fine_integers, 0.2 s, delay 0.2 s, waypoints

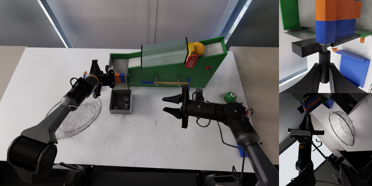R 259 -73 292, 26 89 -38, -67 -11 -73, 36. L 436 231 202, 71 0 -70, -70 -3 -71, 14. Camera 3 0 875, 46 5 -89, 6 -100 -2
25912,-7294,29167,-17508,8930,2401,3569,43552,23137,20224,-17902,17297,-7421,1386

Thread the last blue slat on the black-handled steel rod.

25962,-7313,29218,-17529,9047,2319,3626,44015,22963,18475,-17788,17436,-7360,0
